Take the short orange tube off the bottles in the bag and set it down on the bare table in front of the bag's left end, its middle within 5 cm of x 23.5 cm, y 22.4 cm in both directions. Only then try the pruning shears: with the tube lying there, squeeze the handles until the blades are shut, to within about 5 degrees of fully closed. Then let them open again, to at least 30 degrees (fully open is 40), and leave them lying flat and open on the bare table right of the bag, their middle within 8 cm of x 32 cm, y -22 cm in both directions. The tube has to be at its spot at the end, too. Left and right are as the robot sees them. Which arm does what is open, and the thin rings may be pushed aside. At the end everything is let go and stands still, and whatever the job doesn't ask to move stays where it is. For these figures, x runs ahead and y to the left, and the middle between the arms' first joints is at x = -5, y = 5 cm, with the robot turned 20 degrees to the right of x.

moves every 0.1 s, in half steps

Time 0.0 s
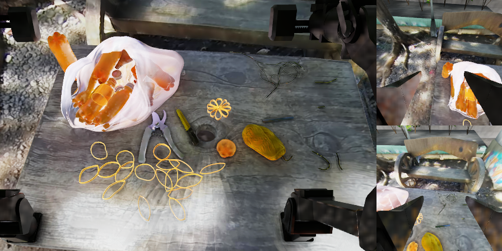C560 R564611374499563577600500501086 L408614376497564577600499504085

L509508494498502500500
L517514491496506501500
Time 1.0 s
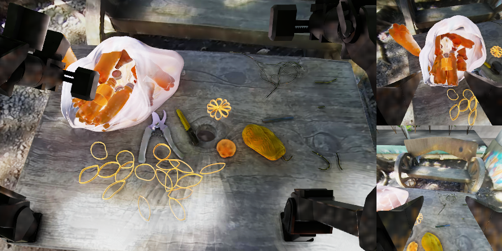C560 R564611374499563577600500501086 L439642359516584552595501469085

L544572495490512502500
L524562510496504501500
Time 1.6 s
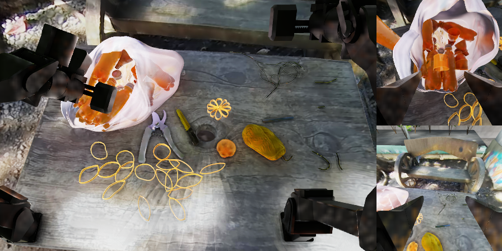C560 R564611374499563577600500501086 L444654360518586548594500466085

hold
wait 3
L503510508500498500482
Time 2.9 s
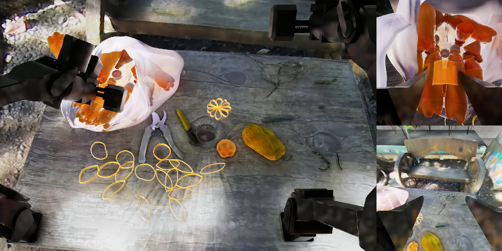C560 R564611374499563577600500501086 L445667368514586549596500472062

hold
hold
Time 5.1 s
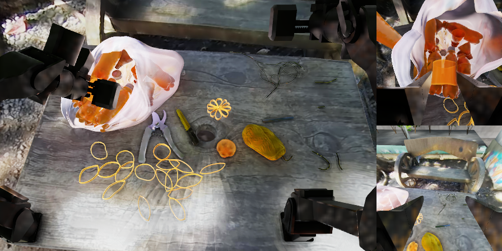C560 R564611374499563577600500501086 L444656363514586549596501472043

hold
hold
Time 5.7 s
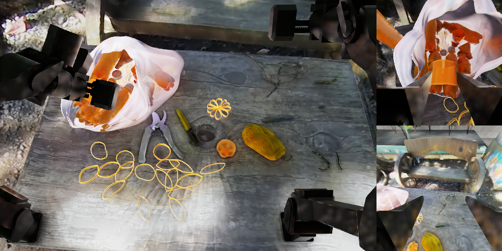C560 R564611374499563577600500501086 L443656362514586550596501472043

L462504458508498497500
L447506440512500496500
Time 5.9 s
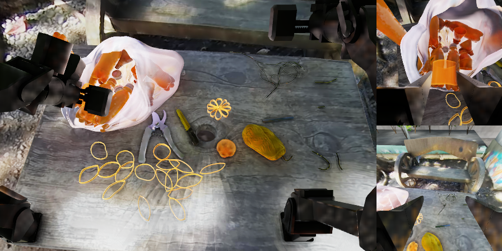C560 R564611374499563577600500501086 L439656357515584553596500473043

L431512424513500496500
L425512417515500495500
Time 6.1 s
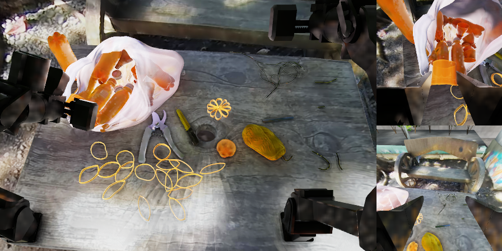C560 R564611374499563577600500501086 L431657349516581557596500473043

L438538431512500496500
L455562449508500499500
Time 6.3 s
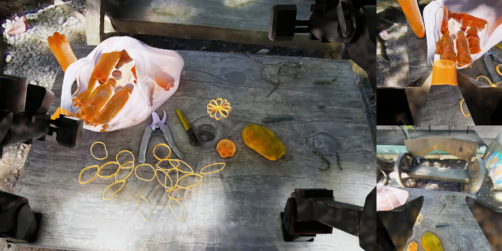C560 R564611374499563577600500501086 L425661342517578560596500473043

L473574470
L485574482
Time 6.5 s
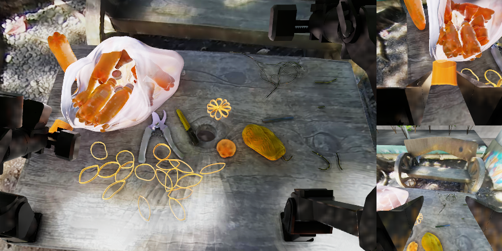C560 R564611374499563577600500501086 L423669340517578561596500473043

L492558491
L495544495
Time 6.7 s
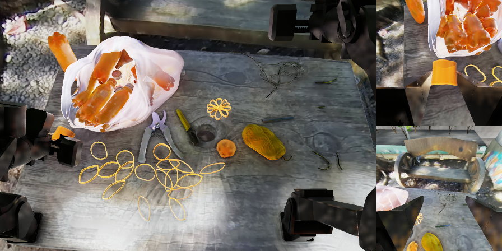C560 R564611374499563577600500501086 L422674339517577561596500473043

L498528498
L500524500
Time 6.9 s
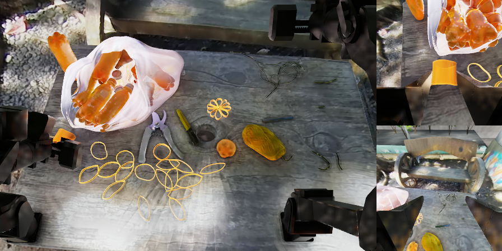C560 R564611374499563577600500501086 L422677339517577561596500473043

L500512500498500500531
L500504500498500500531
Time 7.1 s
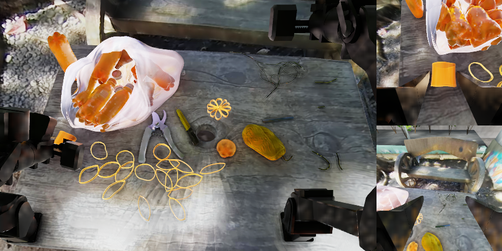C560 R564611374499563577600500501086 L422678339517578561596500473063

L500500500500500500520
hold
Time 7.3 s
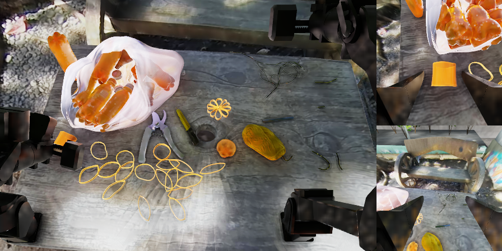C560 R564611374499563577600500501086 L422678338517578561596500473074

hold
hold
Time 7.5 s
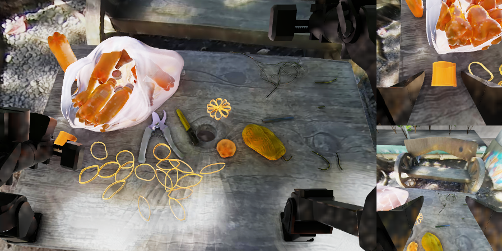C560 R564611374499563577600500501086 L422678338517578561596500473073

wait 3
R491506495498500500500 L499486494
R480512491496498499500 L496474490
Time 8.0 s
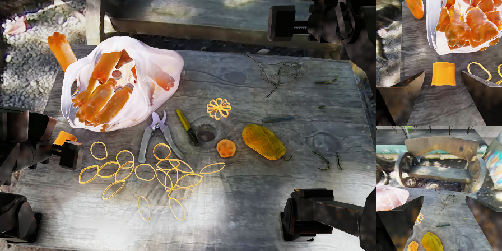C560 R562612373498564577600500502086 L422676338517577561596500473073

R456528479489496498500 L495446481498500500500
R438540468486496498500 L492422477496500501500
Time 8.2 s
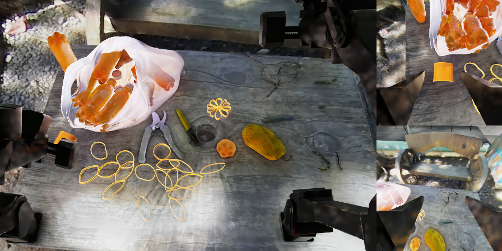C560 R557615371498567574600499504086 L421670336517578560596500473073

R413554454479494497500 L495400481490502502500
R400564448477492498500 L496392487485502505500
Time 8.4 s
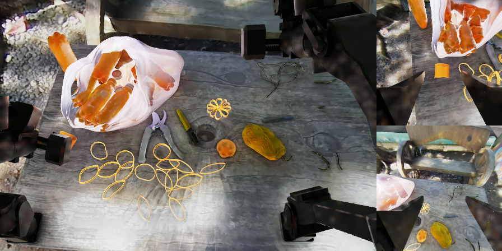C560 R548620366497572569600499506086 L421659334517580558596500472073

R393568445475490496500 L499404492485502505500
R393570445475492496500 L499424494487502504500
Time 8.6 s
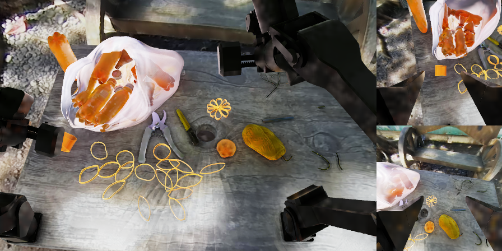C560 R537627360496578562599498510086 L421650334516583553596499471073

R391570443475492496500 L499454494490500504500
R391572443475492496500 L497470496
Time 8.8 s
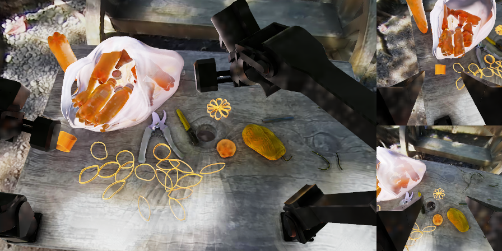C560 R526634354495583555599497513086 L421646333515585551596500471073

R391570445475492496500 L500488500
R391568445475490496500 L500496500
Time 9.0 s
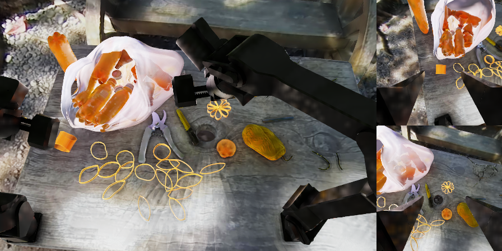C560 R515641349495588548599496516086 L421645333515585550596500472073

R392570447475492496500
R394572449477492498500
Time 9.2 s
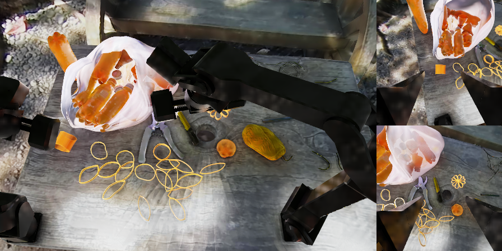C560 R505648343496591540598496519086 L421645333515585550596500471073

R407574463484494499500
R421576475490496500500
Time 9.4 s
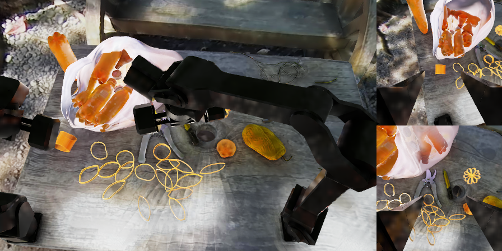C560 R496655340496593535598496521086 L421645333515585550596500471073

R439566490
R457556495
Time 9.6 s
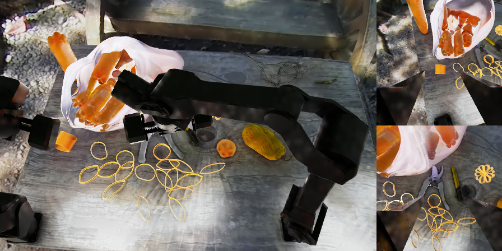C560 R491662339495594534598497522086 L421645333515585550596500471073

R471538499
R482524499
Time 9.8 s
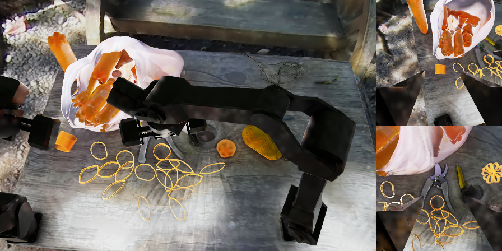C560 R488666338496594534597497522086 L421645333515585550596500471073

R494512499
R498504500
